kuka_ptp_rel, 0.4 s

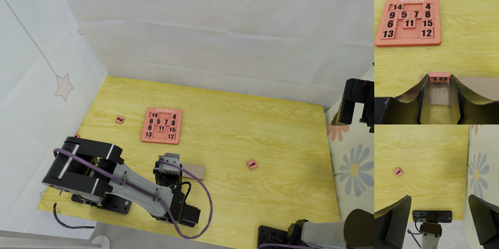R joints -10 86 110 -88 -6 -9, 276 -345 302, 46 2 -89, 1 -100 -2, 87. L joints -90 100 43 -56 -74 -114, 153 104 58, 96 10 -26, 11 -99 -1, 28. Camera -86 -3 781, 48 11 -87, 23 -97 0

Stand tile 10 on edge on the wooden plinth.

L: PTP_REL {A1 -0.02, A2 0.07, A3 0.08, A4 0.06, A5 -0.03, A6 -0.07}
L: GRIP(17.5)
